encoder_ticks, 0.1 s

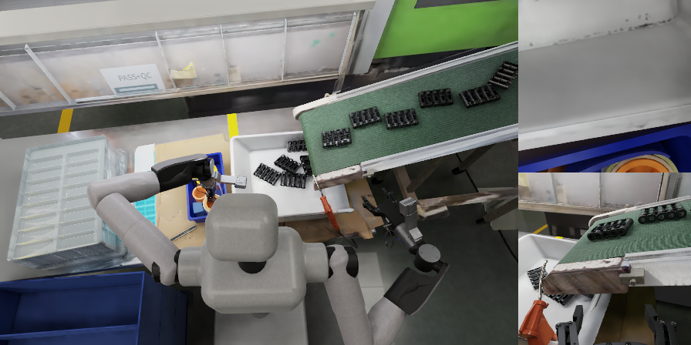R joints -48 16 71 -121 39 20 66, 263 -426 274, 90 36 -24, 37 -93 0, 70. L joints -95 47 118 -108 -28 48 -50, 368 177 67, 1 -1 -100, -100 8 -2, 20. Camera -179 -27 1287, 48 1 -88, -2 -100 -2
1504,2233,2852,674,2494,2280,2800,70,969,2587,3395,823,1729,2591,1481,20

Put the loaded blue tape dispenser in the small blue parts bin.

1504,2233,2852,674,2494,2280,2800,70,994,2581,3399,836,1732,2585,1500,0
